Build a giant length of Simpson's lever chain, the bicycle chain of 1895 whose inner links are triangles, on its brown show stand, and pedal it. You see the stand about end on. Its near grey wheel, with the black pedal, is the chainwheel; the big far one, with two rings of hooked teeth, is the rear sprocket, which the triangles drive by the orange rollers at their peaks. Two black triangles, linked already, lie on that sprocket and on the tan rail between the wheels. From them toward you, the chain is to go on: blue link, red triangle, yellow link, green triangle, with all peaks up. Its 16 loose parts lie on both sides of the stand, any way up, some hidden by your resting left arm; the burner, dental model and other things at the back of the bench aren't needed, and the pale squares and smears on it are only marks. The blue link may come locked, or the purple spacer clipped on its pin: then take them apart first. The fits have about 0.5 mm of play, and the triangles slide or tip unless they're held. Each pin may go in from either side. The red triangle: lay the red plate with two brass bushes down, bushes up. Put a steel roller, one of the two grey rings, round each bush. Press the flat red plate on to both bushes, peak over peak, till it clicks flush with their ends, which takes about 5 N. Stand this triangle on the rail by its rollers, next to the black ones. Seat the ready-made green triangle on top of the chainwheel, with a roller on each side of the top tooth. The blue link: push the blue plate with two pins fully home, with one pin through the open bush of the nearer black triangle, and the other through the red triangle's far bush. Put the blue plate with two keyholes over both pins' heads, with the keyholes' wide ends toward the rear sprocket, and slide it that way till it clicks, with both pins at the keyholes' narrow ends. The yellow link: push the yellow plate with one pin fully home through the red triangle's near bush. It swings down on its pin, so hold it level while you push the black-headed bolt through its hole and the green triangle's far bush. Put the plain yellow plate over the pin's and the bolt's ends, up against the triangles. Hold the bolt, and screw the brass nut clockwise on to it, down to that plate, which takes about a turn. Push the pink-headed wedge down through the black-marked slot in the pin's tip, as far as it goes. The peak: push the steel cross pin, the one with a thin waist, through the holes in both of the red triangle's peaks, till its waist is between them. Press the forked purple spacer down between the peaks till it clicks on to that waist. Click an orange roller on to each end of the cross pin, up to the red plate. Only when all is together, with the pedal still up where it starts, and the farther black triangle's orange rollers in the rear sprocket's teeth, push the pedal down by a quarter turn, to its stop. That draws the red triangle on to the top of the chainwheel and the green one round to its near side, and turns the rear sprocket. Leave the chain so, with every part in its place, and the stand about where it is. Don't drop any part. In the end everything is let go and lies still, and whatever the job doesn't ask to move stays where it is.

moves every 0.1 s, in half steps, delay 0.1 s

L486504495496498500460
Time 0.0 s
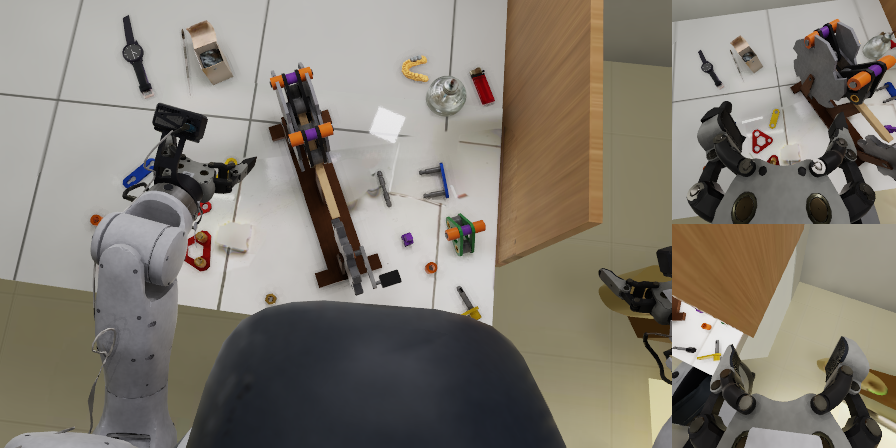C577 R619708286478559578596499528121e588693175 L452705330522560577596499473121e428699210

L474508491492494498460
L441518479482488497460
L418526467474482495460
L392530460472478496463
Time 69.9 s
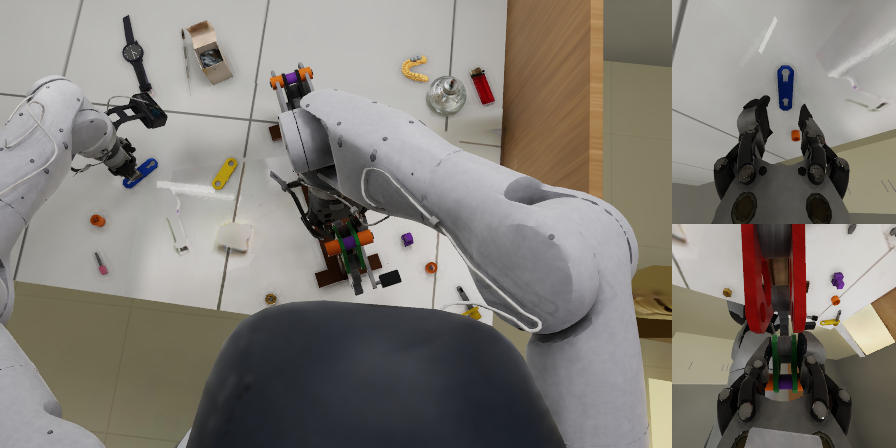C577 R503713295509595470595500530033e547611269 L398748334499600500567500426038e391649264

R500512500
R500514500e512518507
R498508500e512514507
R496504498
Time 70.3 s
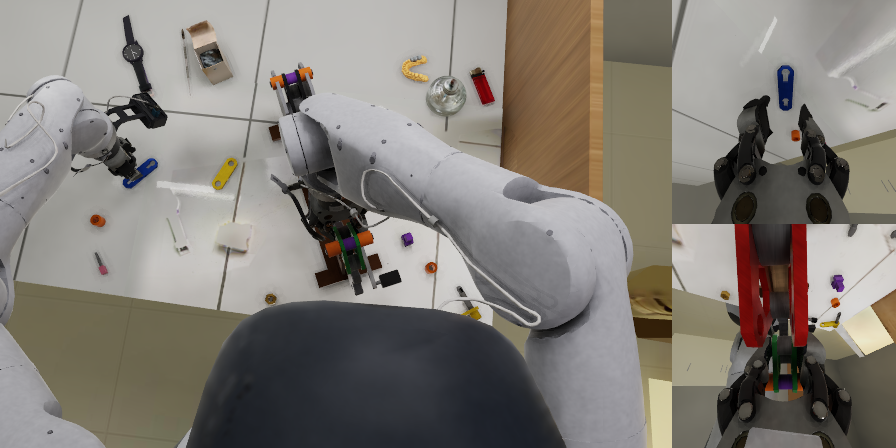C577 R503715295509595470595500530033e547613270 L398748334499600500567500426038e391649264

hold
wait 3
R500506500
R500514502
R500516502498500500490
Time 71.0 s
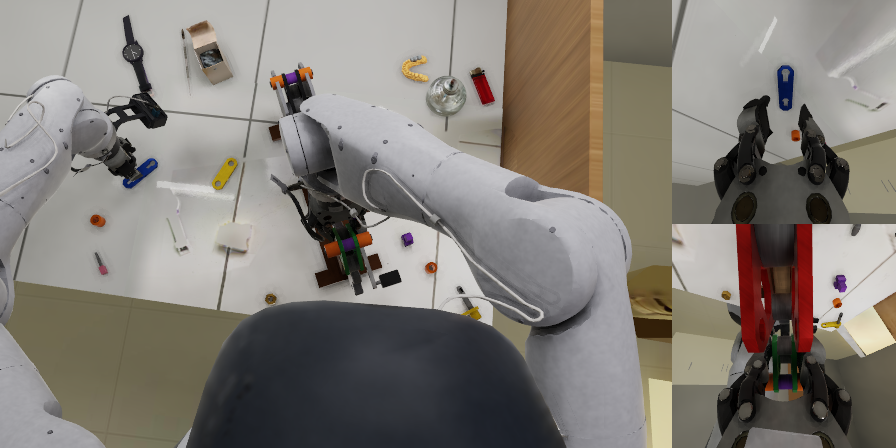C577 R503716295509595470596500530033e547615270 L398748334499600500567500426038e391649264

R500516502
R500512500
R500512498e506520504
R500514500498498500490e506522506
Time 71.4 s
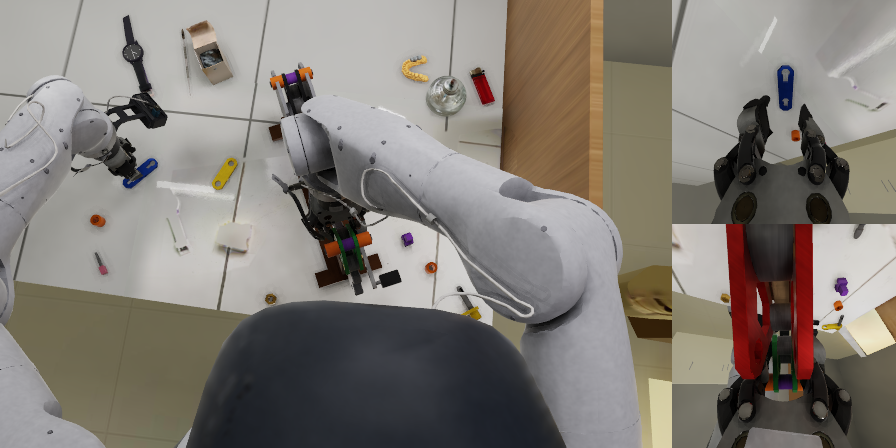C577 R503719295510595470595500530033e547618271 L398748334499600500567500426038e391649264

R498514498
R498508500
hold
hold
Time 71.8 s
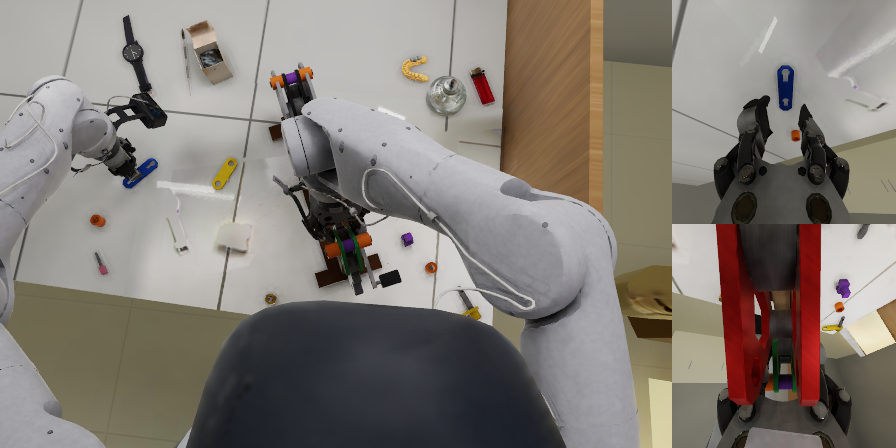C577 R503721295509594468595501530033e548620272 L398748334499600500567500426038e391649264

hold
R500500502500500500514
R500500502500500500512
R500500500500500500508
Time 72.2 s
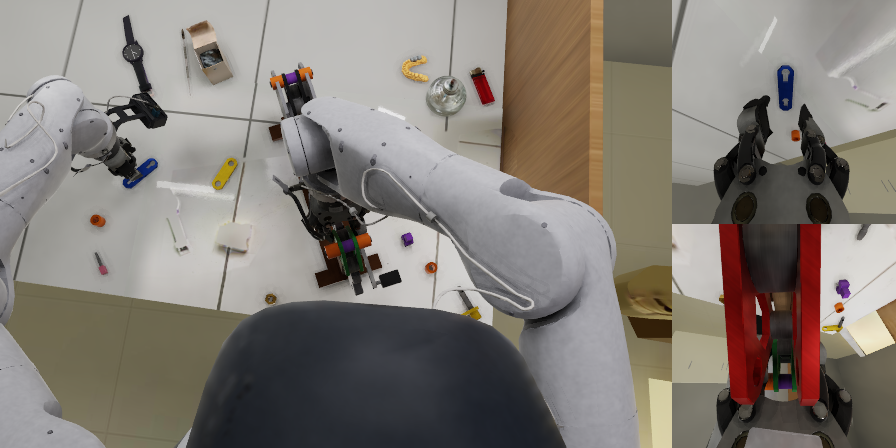C577 R503720295509594468595501530043e548620271 L398748334499600500567500426038e391649264

hold
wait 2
R500484506
R497468512
R495462516
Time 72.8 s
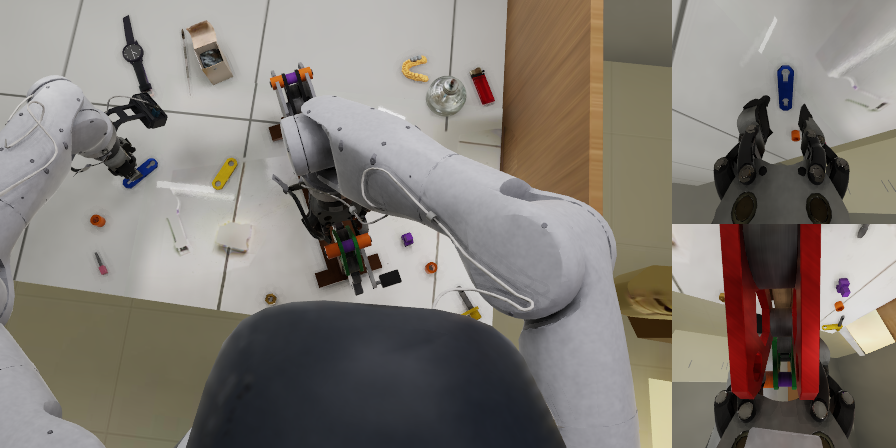C577 R503718296509594467595501530043e547619271 L398748334499600500567500426038e391649264

R495464514
R498478508
R498490506
R498498502
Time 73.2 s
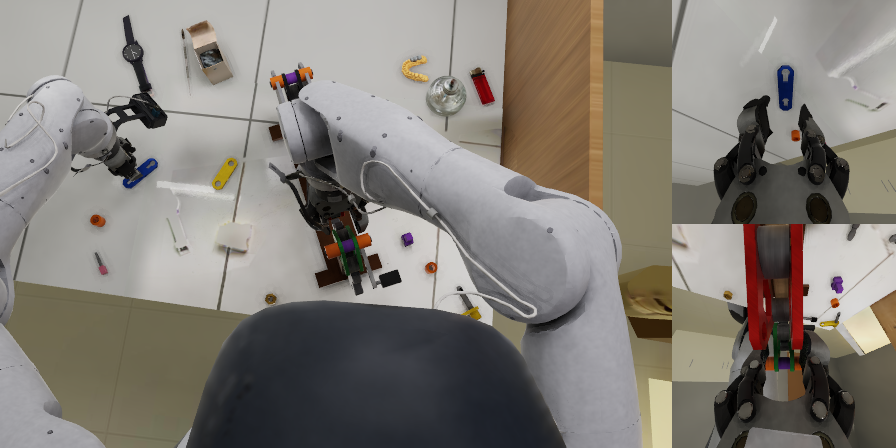C577 R502714297509594468595501530043e547617271 L398748334499600500567500426038e391649264

hold
hold
hold
R514502509504502500478
R527508516506502500478
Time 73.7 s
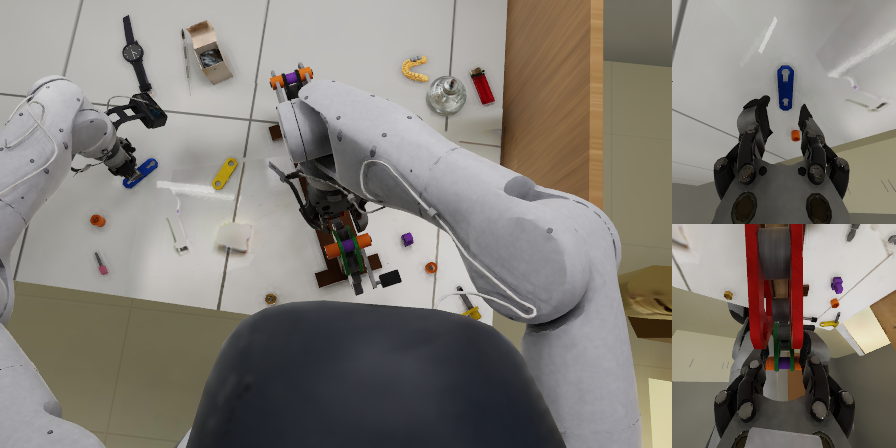C577 R503714298509595469595501530035e549616271 L398748334499600500567500426038e391649264

R564518536514504503486
R591528551520506503500
R611538562520510501500
R613546564520510499500
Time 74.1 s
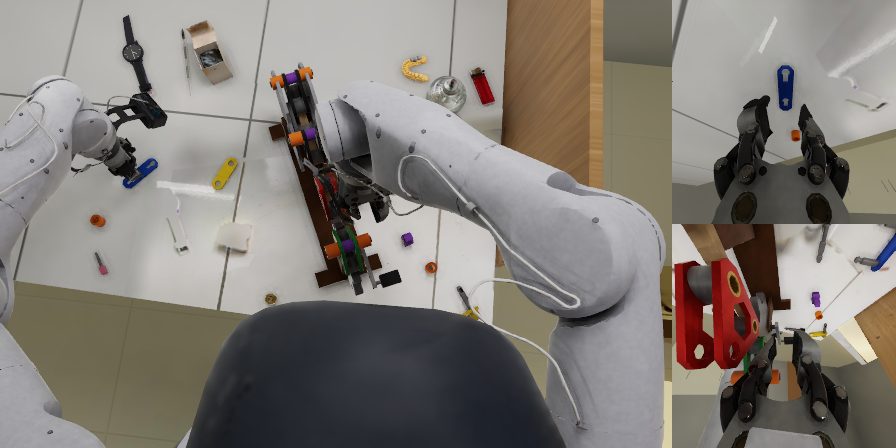C577 R518719307506598481596499527022e558616271 L398748334499600500567500426038e391649264

R609560562520510495500
R605568560518510493500
R597574557515508491500
R595576559515510489500
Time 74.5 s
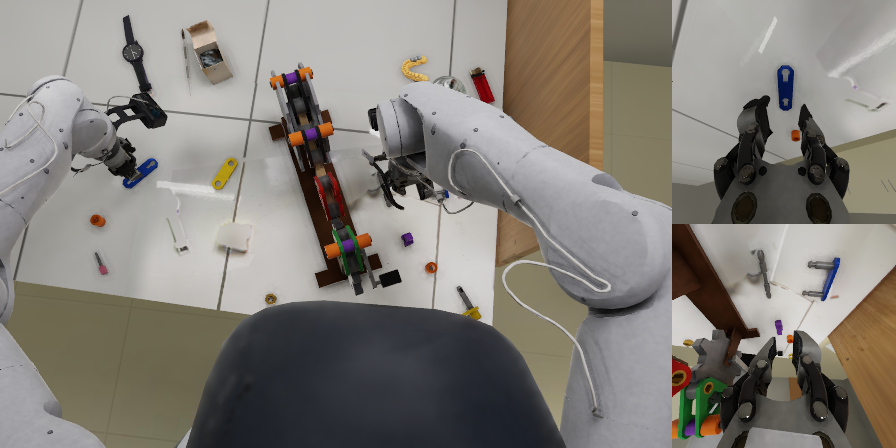C577 R538731321510599495597491521022e566621272 L398748334499600500567500426038e391649264

R577568550513508491500
R566556540510508493500
R545538527506506496500
R529526516504504496500
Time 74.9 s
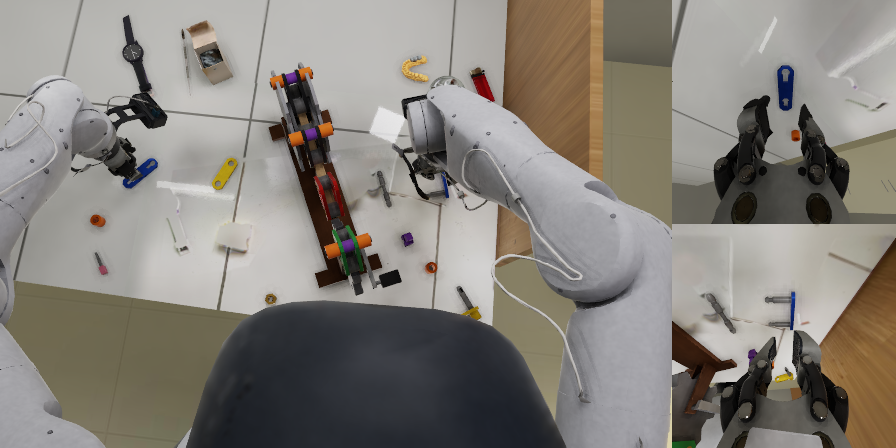C577 R551742330515599501598485515022e567630273 L398748334499600500567500426038e391649264

R514512507
R506506500
hold
hold
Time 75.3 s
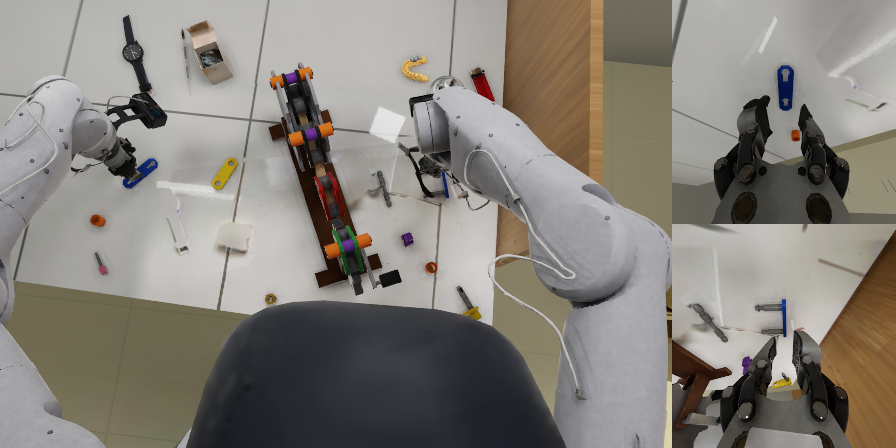C577 R553744331516599503598484514022e567633273 L398748334499600500567500426038e391649264

hold
R504514500
R506526500
R506530498
R504528498
R502522500
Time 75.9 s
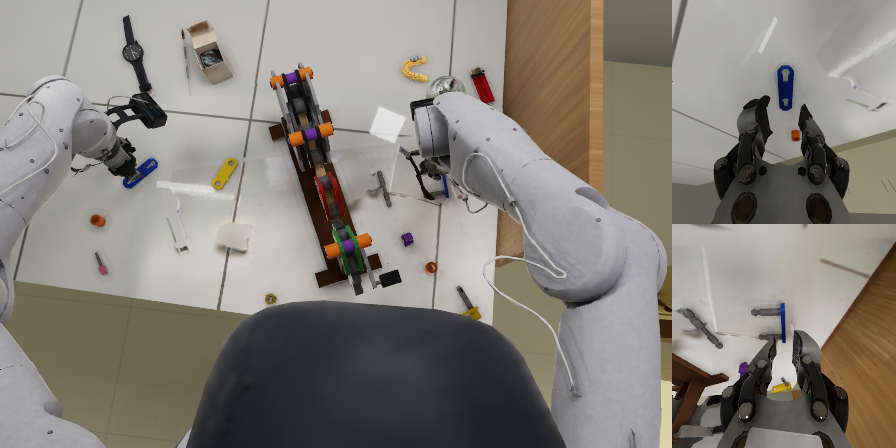C577 R554749331516599502598484514022e567636273 L398748334499600500567500426038e391649264

R502518500
R502516502
R502514502
R500510500
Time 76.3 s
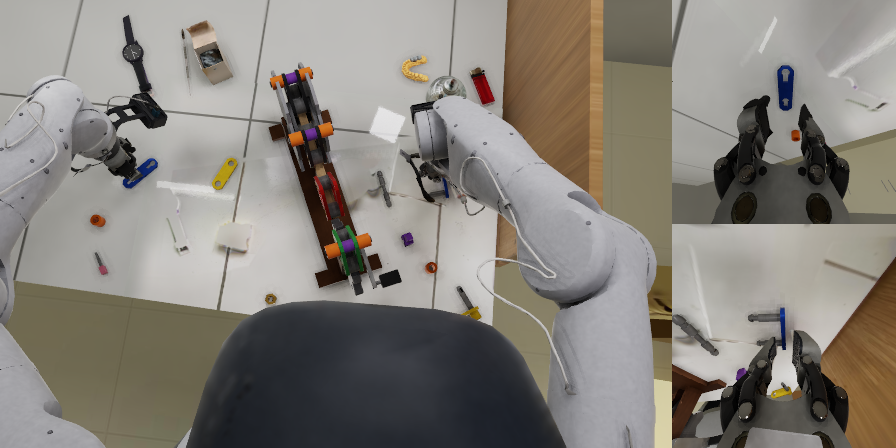C577 R554752331516599502598484514022e566639273 L398748334499600500567500426038e391649264

R500510500
R502512500
R502510500
R500504500
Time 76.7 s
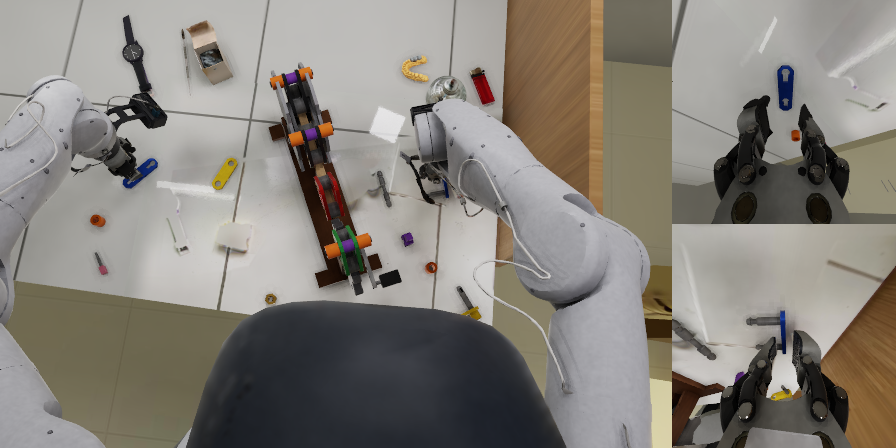C577 R555754330516599502598484514022e566641273 L398748334499600500567500426038e391649264

hold
R500500502500498500478
R500500502500498500478
R500500500500500500490
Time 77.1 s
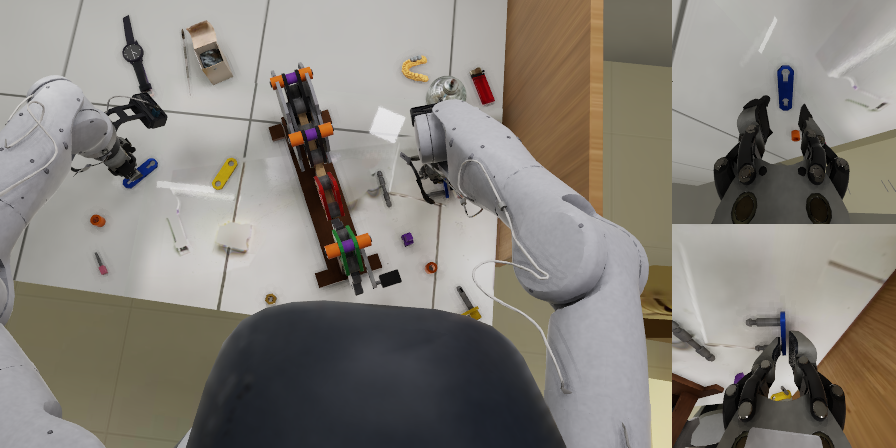C577 R555754331516599503598484515005e566641273 L398748334499600500567500426038e391649264

hold
R500500500500500500496
R498500500500500502495
hold
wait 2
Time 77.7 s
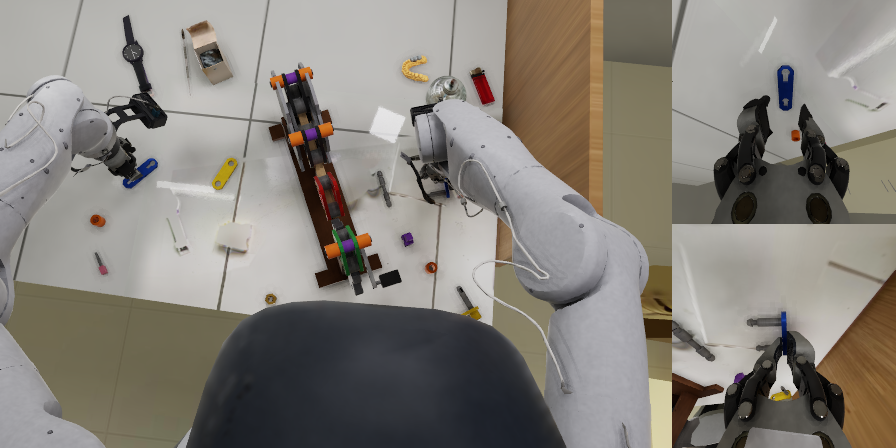C577 R555754331516599503598484515005e566641273 L398748334499600500567500426038e391650265

hold
L500514500
L500526500
L500538498
L500540498
L500534496
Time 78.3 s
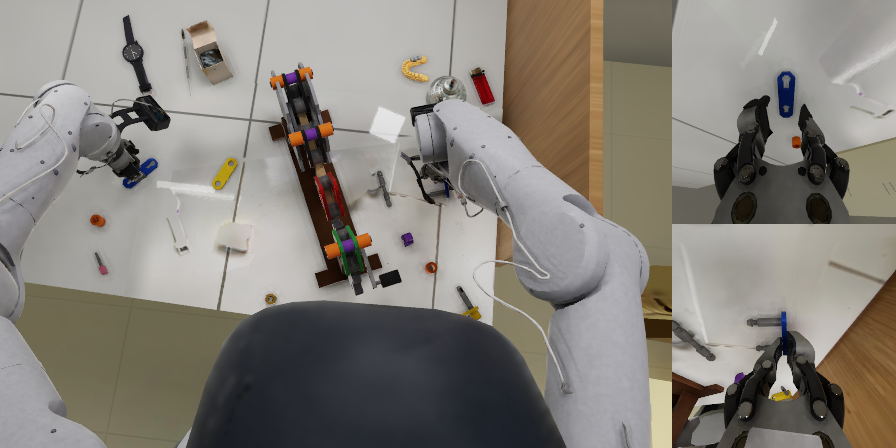C577 R554754331516599503598484515005e566641273 L399754334499600500567501426038e393652266

L498526496
L496516498
L498512498
L498506500
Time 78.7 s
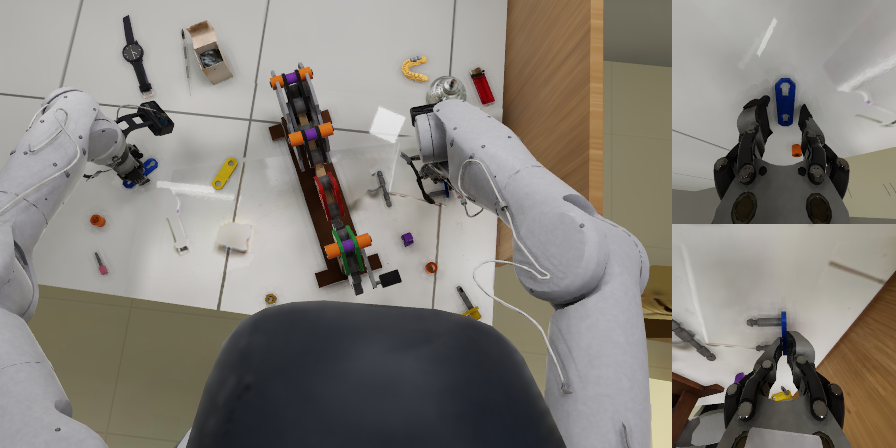C577 R554754331516599503598484515005e566641273 L399757334499600500567501426038e396654267

hold
L498502498500500500494
L500502498500500500494
L498500498500500500488
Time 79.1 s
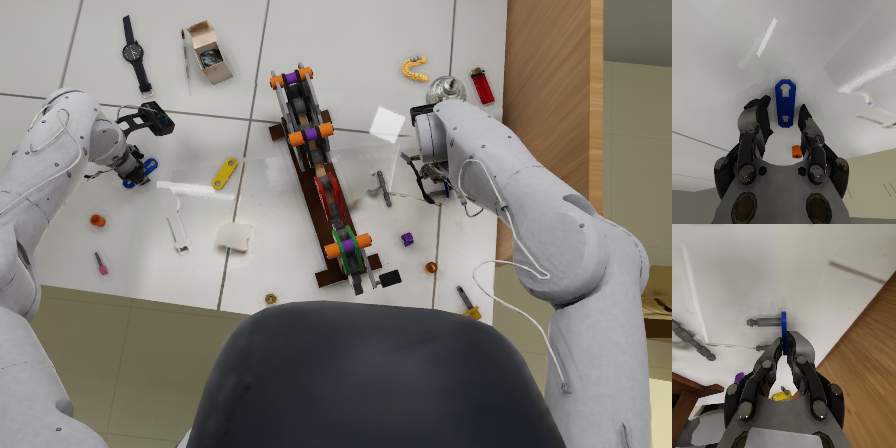C577 R554754331516599503598484515005e566641273 L399758334499600500567500426033e396654267

L498500498500500500488
L498500500500500500488
L500500500500500500488
L500500500500500500488
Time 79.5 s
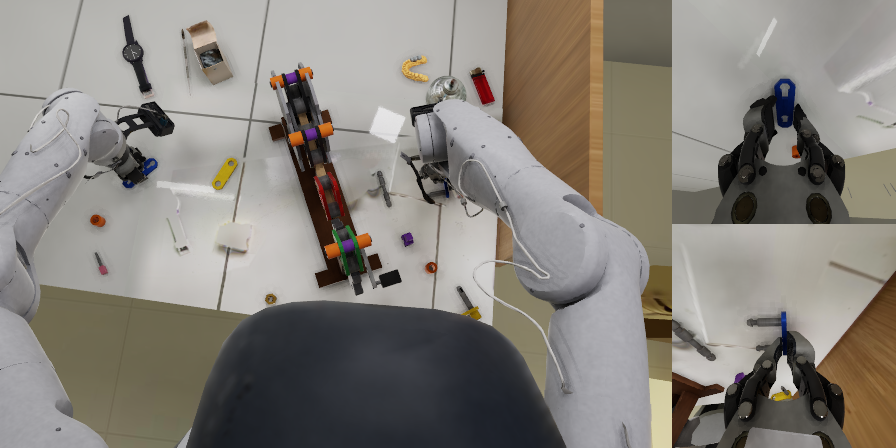C577 R554754331516599503598484515005e566641273 L399758334499600500567500426022e396654267

L500500500500500500494
L500500500500500500494
L500500500500500500494
L500500500500500500504
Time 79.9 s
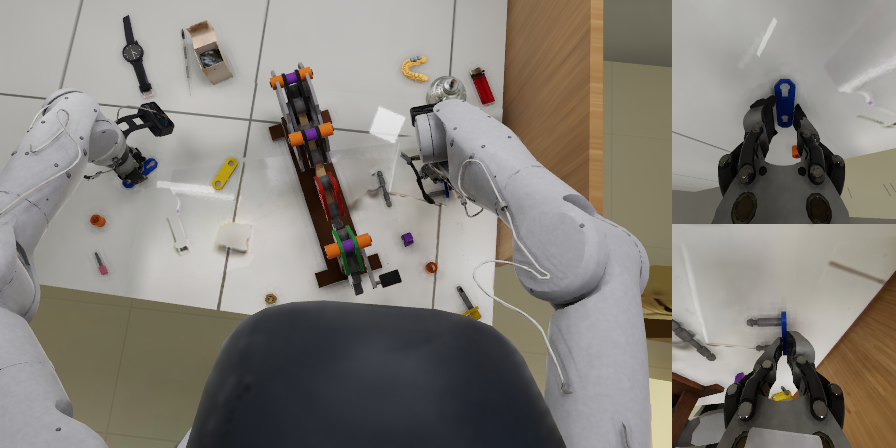C577 R554754331516599503598484515005e566641273 L399758334499600500567500426022e395654266

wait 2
L504484500498498498500
L510466499498496494500
L520454501499494488500
L526452499499492486500
L544460496495488478500
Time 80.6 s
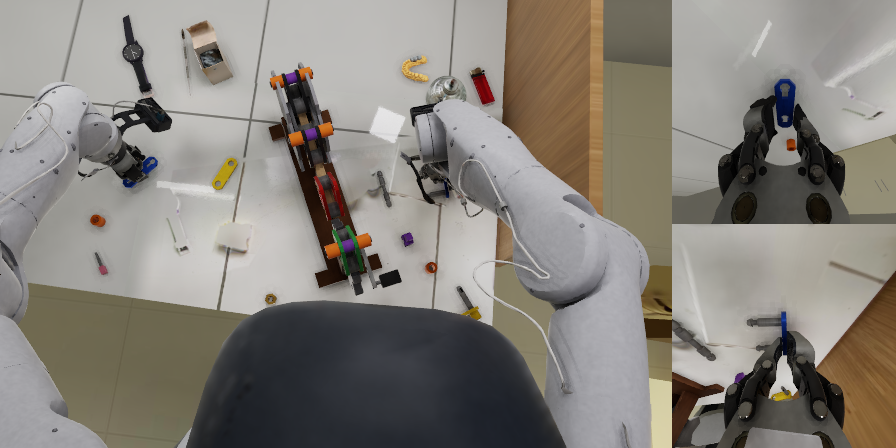C577 R554754331516599503598484515005e566641273 L402751333506600497570494429022e393652265

L556468493494484472500
L560474493494484470500
L559478491494482470500
L561478489492482467500
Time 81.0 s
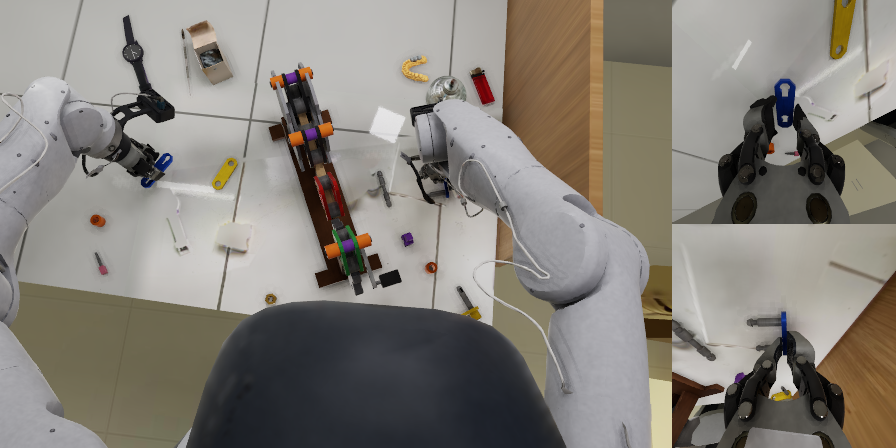C577 R554754331516599503598484515005e566641273 L415745331528596495574475438022e391651264

L559478489492482469500
L559476489494482470500
L559476489494484468500
L559478489492484467500e495522484
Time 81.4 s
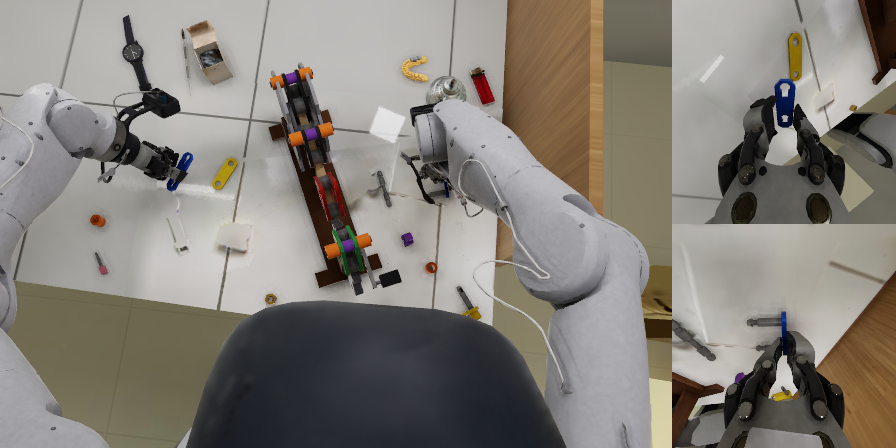C577 R554754331516599503598484515005e566641273 L428740329550586494573454449022e389653261

L561478489492482469500e497524482
L565478490492482467500
L563476489492484467500
L559478489492482469500
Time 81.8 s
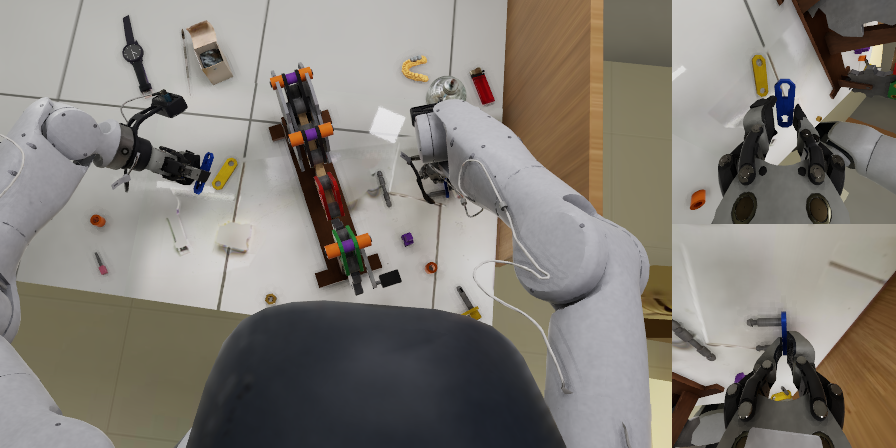C577 R554754331516599503598484515005e566641273 L441736327569573497566436462022e388656258

L561478489492482467500
L559478487492482467500
L559478487492482469500
L561478487492484469500
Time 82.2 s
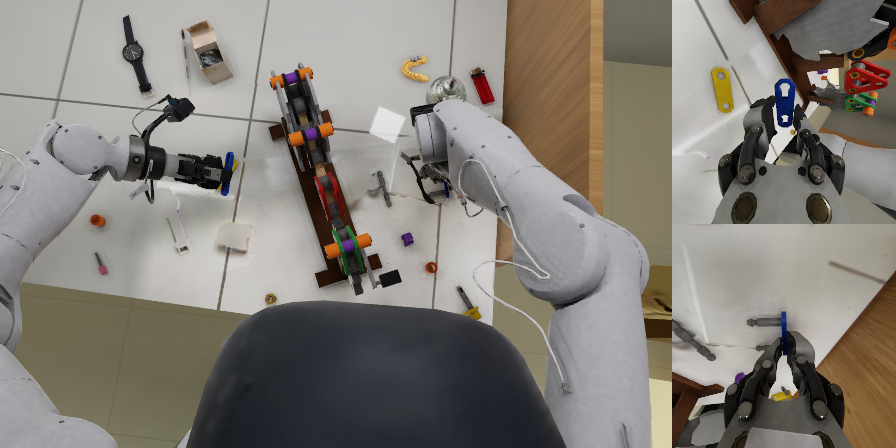C577 R554754331516599503598484515005e566641273 L453731325583555503554420474022e387660254

L561478487492484469500
L563478487492482467500
L563478485492484467500
L563478485492484467500
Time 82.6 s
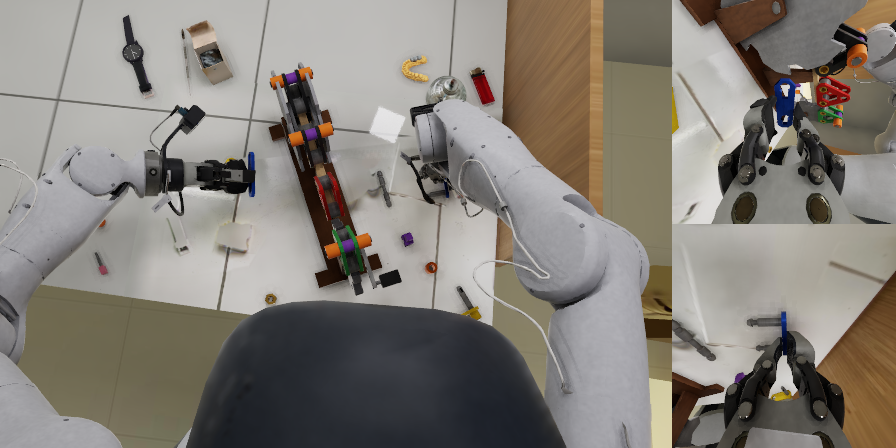C577 R554754331516599503598484515005e566641273 L465726322593535512537408485022e387664250

L563476487492484467500e510538472
L565476486492484467500e514540471
L565476488490482467500
L561478487492484469500
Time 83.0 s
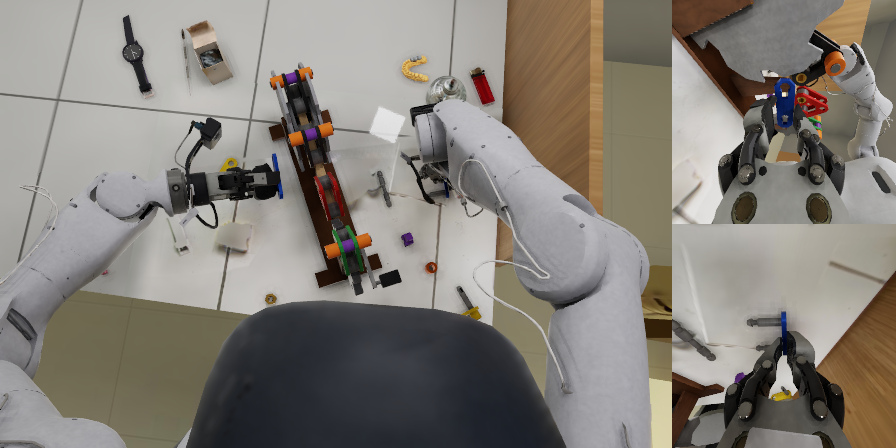C577 R554754331516599503598484515005e566641273 L478721320596515522517402494022e389670246

L557478487494484470500
L540484492493488478500
L528490494495494486500
L512492501498496494500
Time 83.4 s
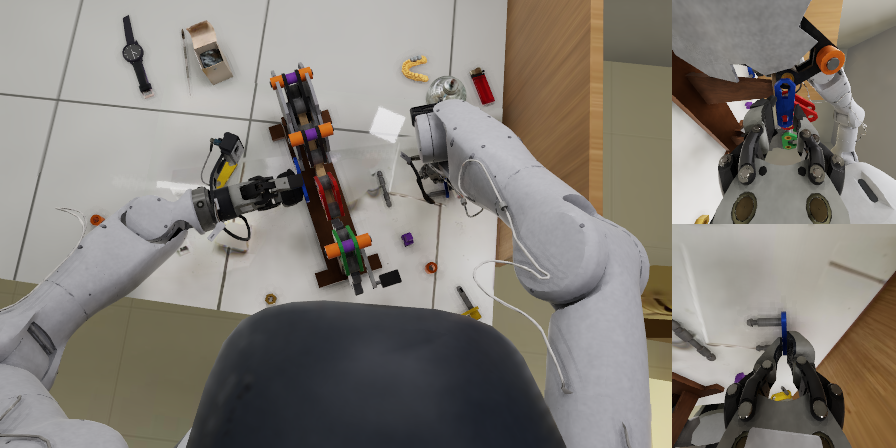C577 R554754331516599503598484515005e566641273 L487719319595501530502400499022e392675243

L506494500
hold
hold
hold
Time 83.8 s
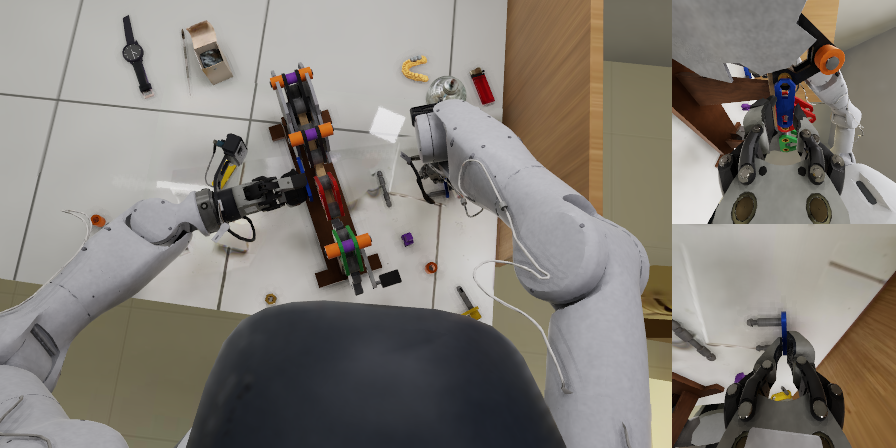C577 R554754331516599503598484515005e566640273 L487718319595500531500400499022e392675243

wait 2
R498484500
R496466500
R484448505500498500495
R474440507500498502495
R442434505502494506495
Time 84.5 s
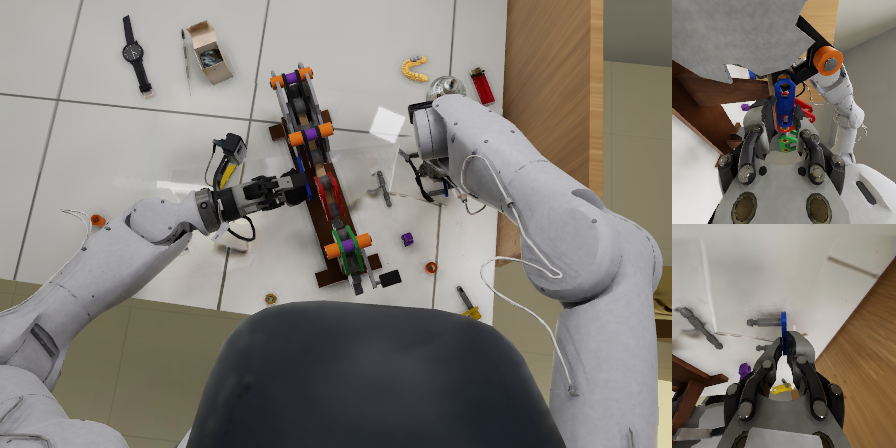C577 R551746330514599501598486516005e566634273 L487718319595500531500400499022e392675243

R420430504502490508495
R398424502501488510495
R390422504501488510495
R388422502499488510495
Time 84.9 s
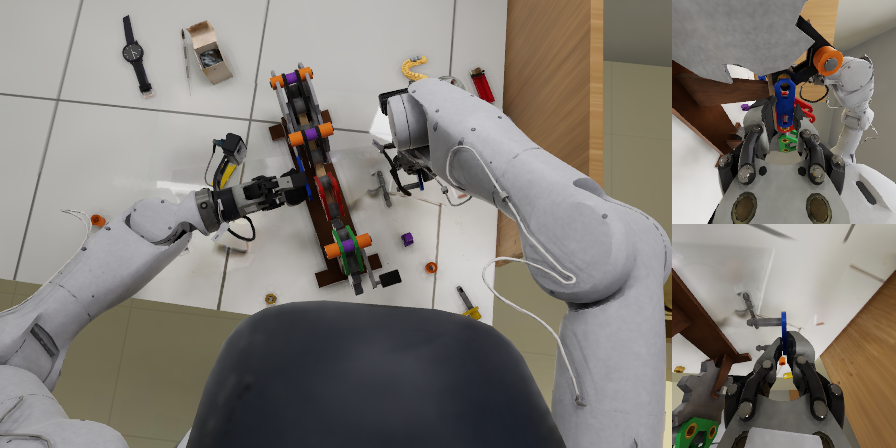C577 R533733329507600502597492523005e562626273 L487718319595500531500400499022e392675243

R390424502499488510495
R408434505501490510495
R424444506504492508495
R452464503502494504495
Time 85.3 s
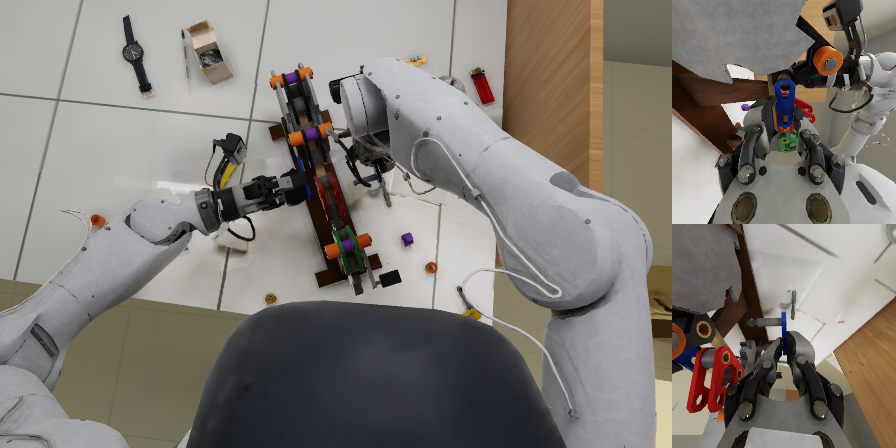C577 R514720329500600501596499530005e555621272 L487718319595500531500400499022e392675243

R468474502
R486488503
R494492506e506504500
R500496504e508504500
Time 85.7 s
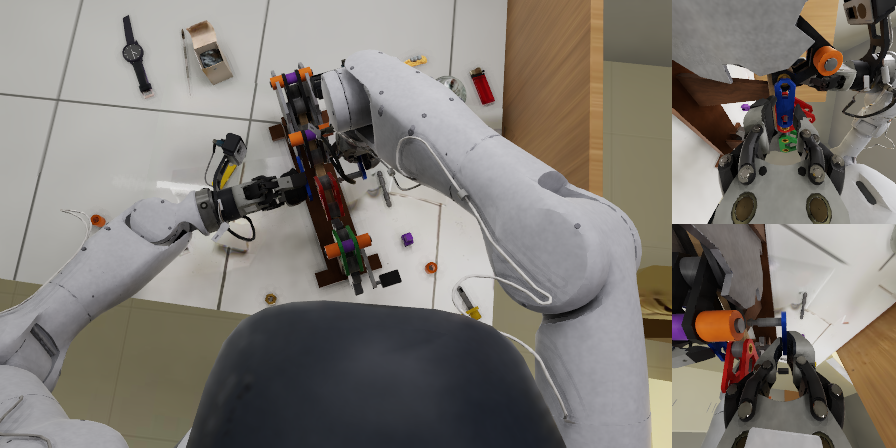C577 R510717329500600502595499532005e553620272 L487718319595500531500400499022e392675243

hold
hold
hold
hold
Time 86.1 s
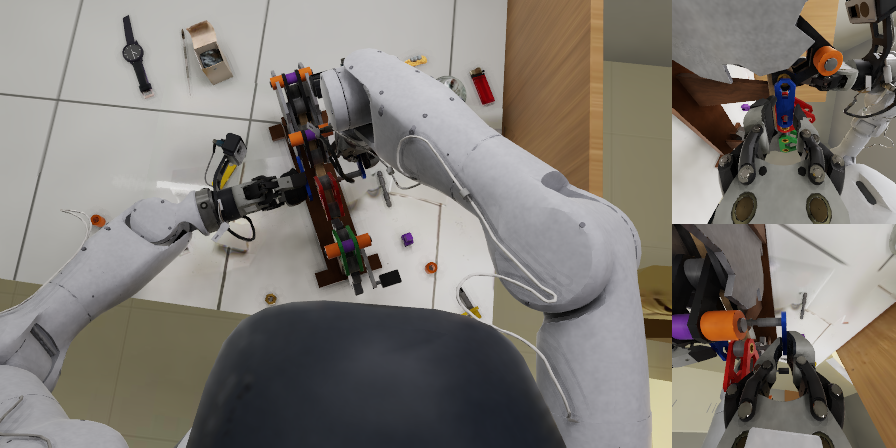C577 R509717329500600502595500531005e553620272 L487718319595500531500400499022e392676243

hold
R496500500 L504500502
R490500497 L510502503
R488500497 L510500503
R488500497 L512500503
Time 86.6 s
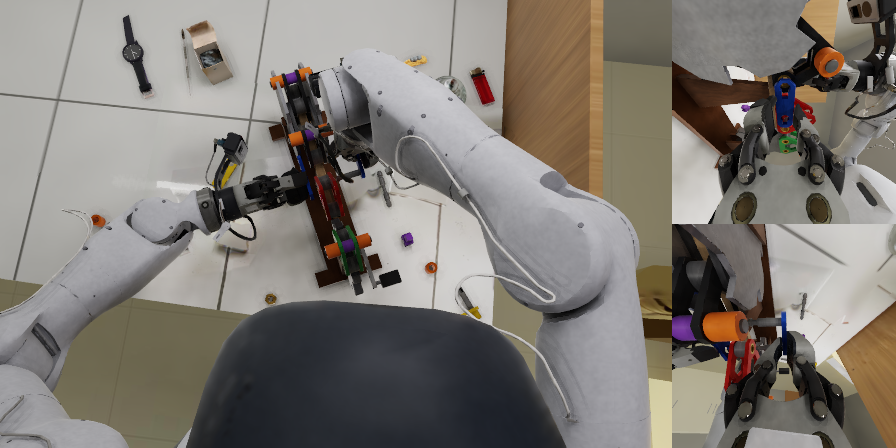C577 R508717329500600502595499531005e553621272 L488718319595500531500400499022e393676243

R490500495 L512502505500502502500
R490500495 L512502503
R488502495 L506500502
R486500495 L504502498
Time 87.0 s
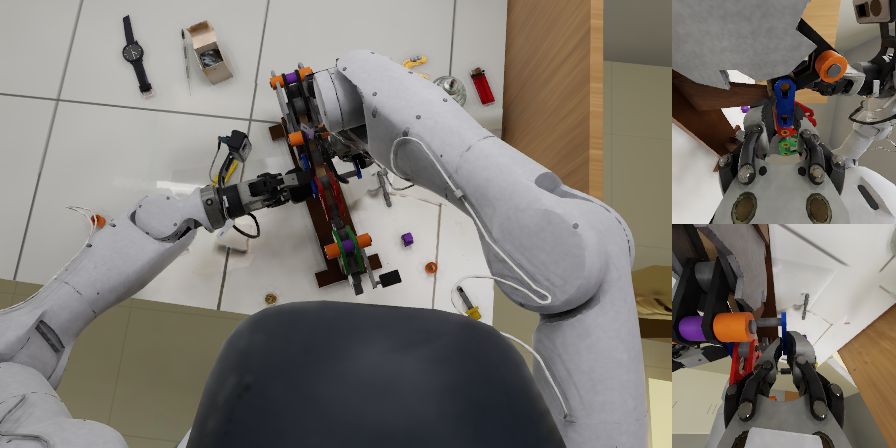C577 R507717329500600502595499531005e552621272 L490718320595501530501400499022e393676244

R490500495e506506502
R494500496e508506502
R496502498
hold
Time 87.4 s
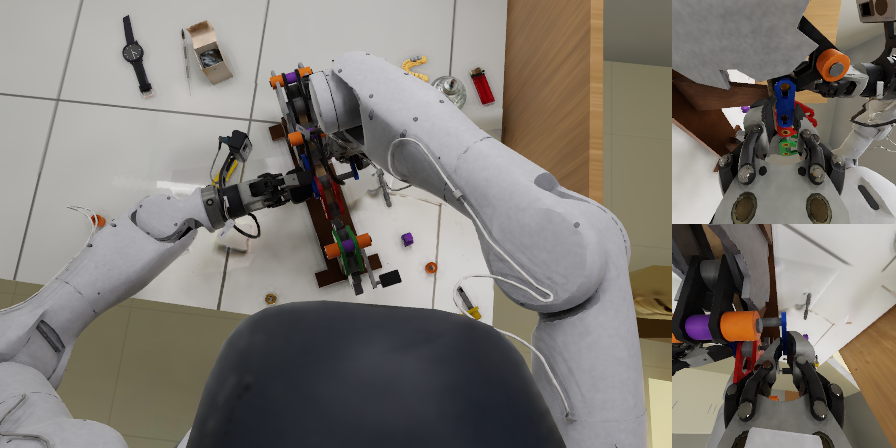C577 R506717329500600502595499531005e552622272 L490718320595501530501400499022e394676244

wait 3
R488500495 L500498502
R480500493
R472500490
R476500493
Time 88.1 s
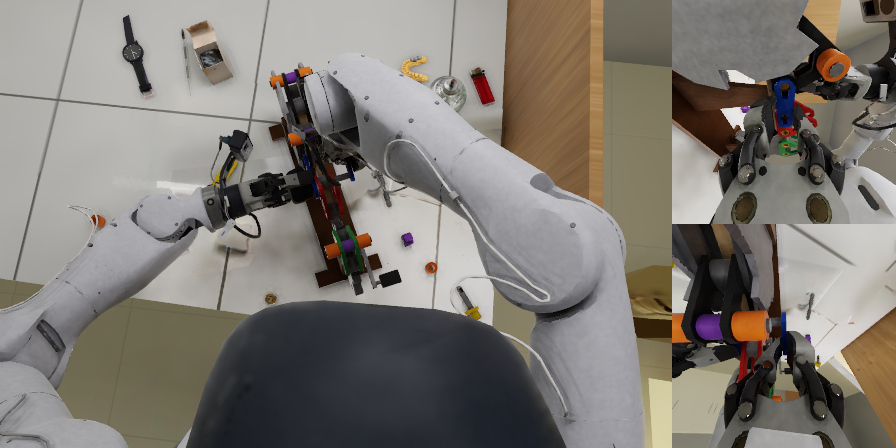C577 R503717328500600502595500531005e551622272 L490718320595501530501400499022e394676244

R478500493
R480500493
R482500493
R490500495
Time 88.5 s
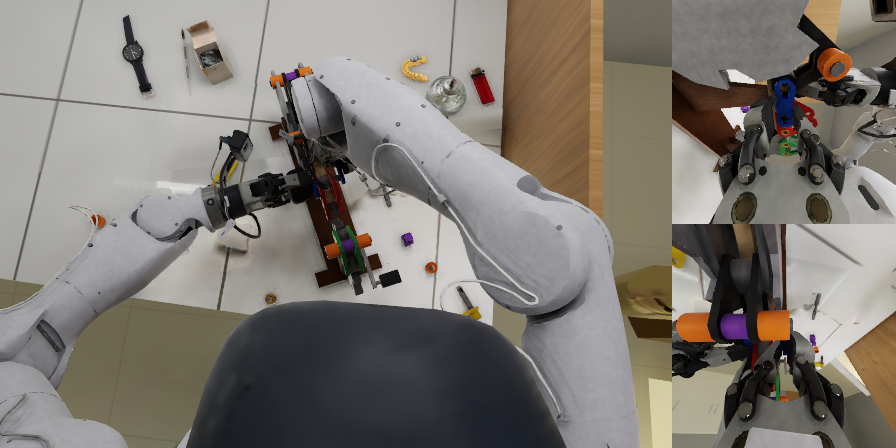C577 R500717327500600502595499531005e549623272 L490718320595501530501400499022e394676244

R490500495e504510502
R488500495e504512502
R486500493
R490500495
